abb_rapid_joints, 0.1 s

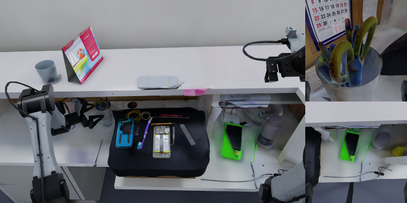R joints -13 76 99 -84 -5 -11, 272 -356 485, 50 -2 -87, -1 -100 1, 98. L joints 21 151 73 49 70 28, 499 331 121, 61 -77 -17, -78 -62 1, 98. Camera -253 -3 872, 74 5 -67, 4 -100 -3
T_ROB_R: MoveAbsJ [-12.7,76.0,99.2,-83.9,-5.5,-11.4], vmax, fine, tool0;
T_ROB_R: g_MoveTo 98.2;
T_ROB_L: MoveAbsJ [20.7,151.3,72.9,49.1,70.2,27.6], vmax, fine, tool0;
T_ROB_L: g_MoveTo 97.8;

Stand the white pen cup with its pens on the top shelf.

T_ROB_L: MoveAbsJ [19.2,152.3,74.1,51.2,66.9,24.0], vmax, fine, tool0;
T_ROB_L: g_MoveTo 98.0;
